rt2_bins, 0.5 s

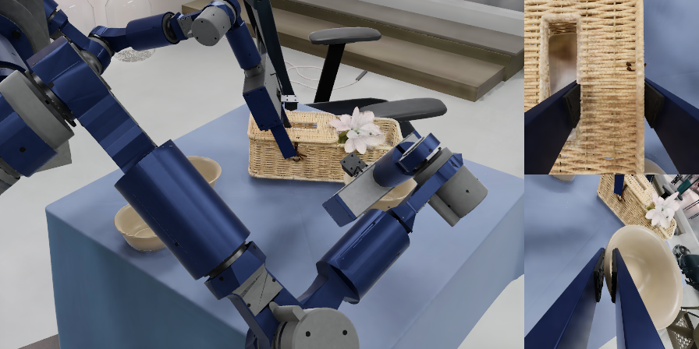R 507 -229 135, 26 68 -68, 92 4 40, 7. L 552 46 85, 35 -17 -92, -53 -85 -4, 50. Camera -56 -904 715, 42 74 -53, 87 -50 0

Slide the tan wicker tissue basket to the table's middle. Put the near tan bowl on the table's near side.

0 140 124 115 127 128 113 255 128 104 128 124 129 146 228
